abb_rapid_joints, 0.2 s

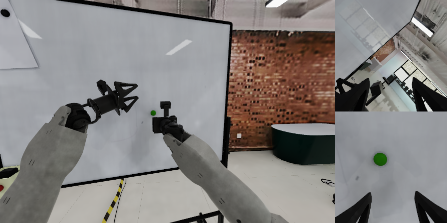R joints -58 -9 42 96 -53 -38 -45, 750 89 1187, 97 25 1, 25 -97 0, 60. L joints 47 32 -5 -106 128 38 -23, 637 186 1329, 57 -75 34, -66 -16 73, 60. Torso joints -485. Base. Camera 135 59 1333, 99 0 -16, 0 -100 0
T_ROB_R: MoveAbsJ [-58.0,-9.0,41.8,96.0,-53.0,-38.5,-45.0], vmax, fine, tool0;
T_ROB_R: g_MoveTo 60.2;
T_ROB_L: MoveAbsJ [47.3,31.9,-4.6,-105.9,128.0,37.7,-22.6], vmax, fine, tool0;
T_ROB_L: g_MoveTo 59.7;
Set_torso [-485.0];
Set_base [0.0,0.0,0.0];

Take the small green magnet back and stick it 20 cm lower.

T_ROB_R: MoveAbsJ [-57.9,-9.2,41.7,96.4,-53.1,-38.6,-45.2], vmax, fine, tool0;
T_ROB_R: g_MoveTo 61.3;
T_ROB_L: g_MoveTo 61.2;
